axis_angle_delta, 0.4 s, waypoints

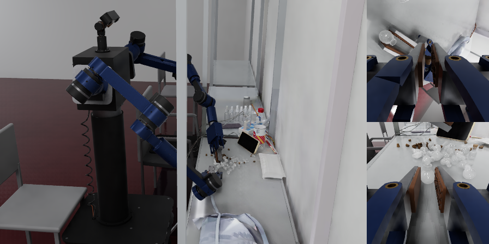R 493 -135 14, 18 96 -21, 98 -18 1, 16. L 506 -126 77, 17 -80 -58, 49 -44 75, 7. Camera 513 -1776 858, -10 93 -34, 99 10 0

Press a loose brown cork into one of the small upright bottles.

right rotation: -0.35 -0.93 -0.14 0.1; gripper: 1.1
left position: -1.8 -1.2 0.3; rotation: -0.14 -0.96 -0.25 29.6; gripper: 0.3
